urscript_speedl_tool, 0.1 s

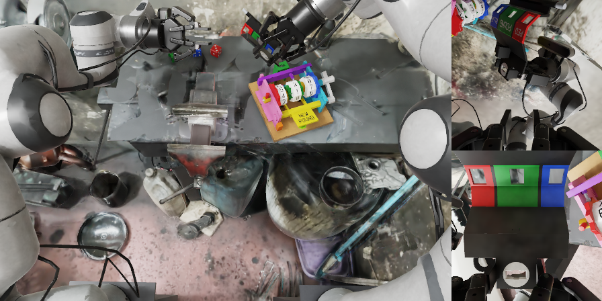R 104 671 557, -65 73 -22, 76 59 -29, 49. L -48 632 586, 95 -19 -23, 1 -74 67, 30. Camera 922, 1 92 39, 100 -1 0

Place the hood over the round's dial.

speedl(in_tool([-0.080, -0.033, -0.005, 0.61, -0.28, 0.17]), a=5) # right
rq_move(230) # right
speedl(in_tool([0.000, 0.000, 0.000, 0.00, 0.00, 0.00]), a=5) # left
rq_move(170) # left
